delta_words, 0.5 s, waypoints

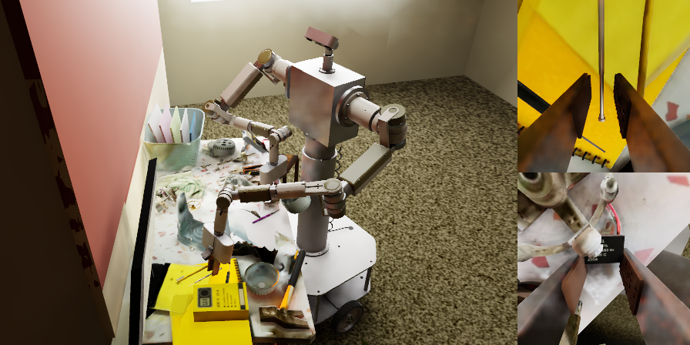R 68 1272 1706, 1 99 11, 71 -8 70, 32. L -171 1259 1196, -17 98 -13, -62 0 79, 22. Camera 1289, 0 56 83, 100 0 0

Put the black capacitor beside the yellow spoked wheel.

R right 16 up 4 away 3 tipaway 1 close 20 L right 23 up 73 near 15 tipaway 2 tipright 2 open 51
